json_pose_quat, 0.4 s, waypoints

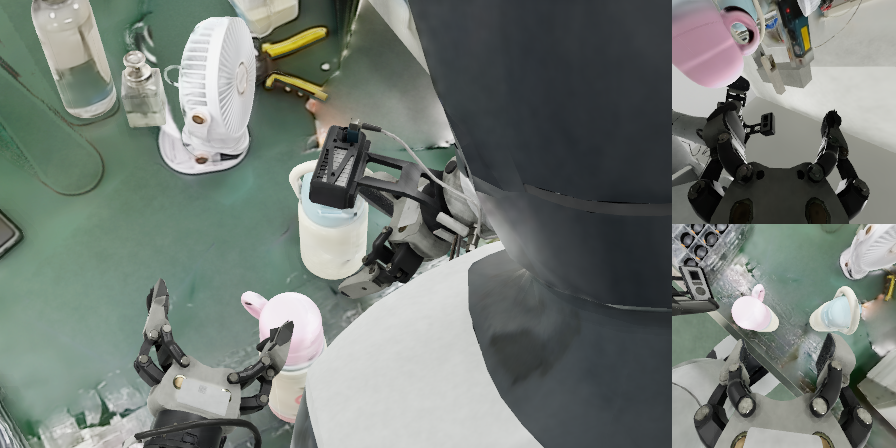R 305 0 244, 35 55 -76, 80 -60 -6, 97. L 284 140 268, 83 -56 2, 53 79 33, 105. Camera -129 202 1080, 48 -20 -86, -38 -92 0
{"right": {"position": [0.305, 0.000, 0.244], "rotation": [0.179, -0.843, -0.411, -0.297], "gripper": 0.097}, "left": {"position": [0.284, 0.140, 0.268], "rotation": [0.706, 0.314, 0.627, -0.093], "gripper": 0.105}}

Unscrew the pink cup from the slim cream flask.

{"right": {"position": [0.266, 0.049, 0.240], "rotation": [0.173, -0.827, -0.473, -0.250], "gripper": 0.096}, "left": {"position": [0.227, 0.130, 0.140], "rotation": [0.519, 0.312, 0.778, -0.167], "gripper": 0.104}}
